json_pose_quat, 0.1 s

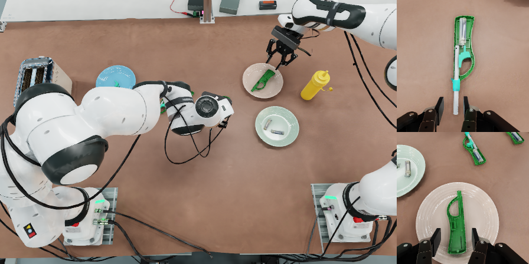R 606 -292 108, -35 36 -87, 71 70 0, 51. L 342 -3 56, 23 -8 -97, -35 -94 0, 34. Camera -40 44 1050, 33 1 -95, -2 -100 -2
{"right": {"position": [0.606, -0.292, 0.108], "rotation": [0.239, -0.371, -0.892, -0.101], "gripper": 0.051}, "left": {"position": [0.342, -0.003, 0.056], "rotation": [0.020, 0.977, -0.177, 0.119], "gripper": 0.034}}

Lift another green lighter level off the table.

{"right": {"rotation": [0.238, -0.371, -0.892, -0.101], "gripper": 0.052}, "left": {"position": [0.350, -0.008, 0.038], "rotation": [0.021, 0.976, -0.179, 0.120]}}
